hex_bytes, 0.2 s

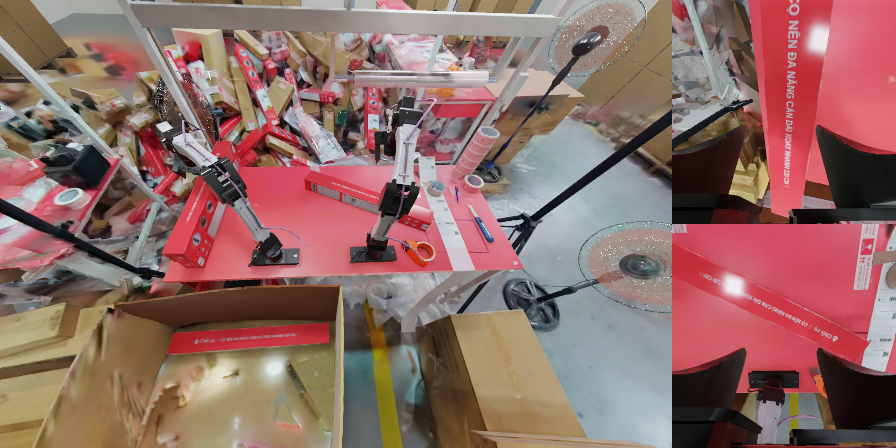R 232 578 704, -2 86 50, 100 1 3, 87. L -588 683 685, -25 90 36, 96 26 2, 87. Camera 902, 3 83 55, 100 -3 0

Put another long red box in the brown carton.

8008008008008008000007EB81185080180A7FA000
